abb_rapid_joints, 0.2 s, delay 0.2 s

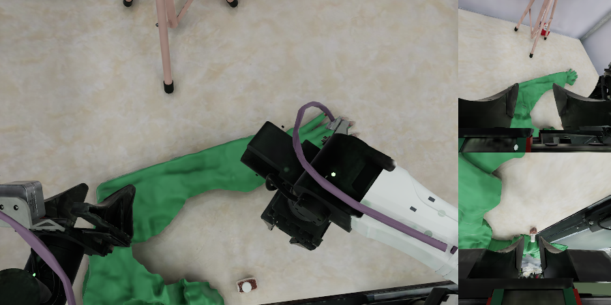R joints 45 92 74 -72 1 86, 175 -88 125, -2 -2 -100, -65 -76 3, 32. L joints -36 36 24 -4 -18 -28, 252 172 194, 92 -28 -27, -17 -91 38, 78. Camera 147 9 767, 24 -4 -97, -12 -99 1
T_ROB_R: MoveAbsJ [45.2,92.5,73.6,-71.7,1.1,85.6], vmax, fine, tool0;
T_ROB_R: g_MoveTo 31.9;
T_ROB_L: MoveAbsJ [-35.8,36.0,24.3,-3.9,-18.0,-27.5], vmax, fine, tool0;
T_ROB_L: g_MoveTo 78.1;

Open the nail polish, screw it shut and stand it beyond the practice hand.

T_ROB_R: MoveAbsJ [56.8,93.9,74.3,-70.0,1.2,86.2], vmax, fine, tool0;
T_ROB_R: g_MoveTo 54.2;
T_ROB_L: MoveAbsJ [-36.1,36.1,25.2,-4.2,-18.7,-28.1], vmax, fine, tool0;
T_ROB_L: g_MoveTo 77.6;
